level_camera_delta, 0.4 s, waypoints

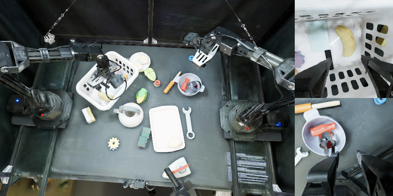R 256 793 458, -2 100 0, 66 2 75, 31. L -206 845 370, -6 97 -23, -59 -22 -77, 52. Camera 942, 0 94 34, 100 0 0

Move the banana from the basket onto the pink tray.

R520503555501510497502 L497515490499502500499
